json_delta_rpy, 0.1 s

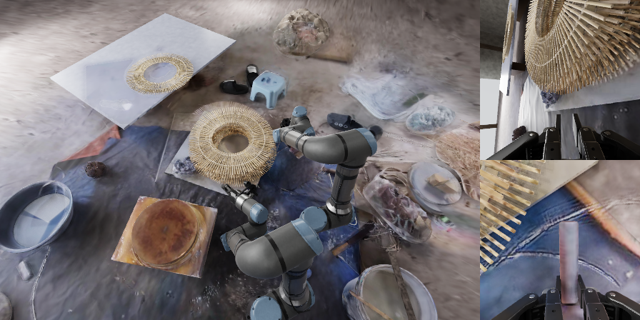R 321 -686 49, 0 0 -100, -32 -95 0, 22. L 464 -141 174, 84 -25 -49, -51 -6 -86, 18. Camera 73 271 1284, 31 -46 -83, -83 -55 -1

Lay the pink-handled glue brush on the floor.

{"right": {"position": {"x": -0.1, "y": -0.1, "z": -1.8}, "grip": 0.00}}
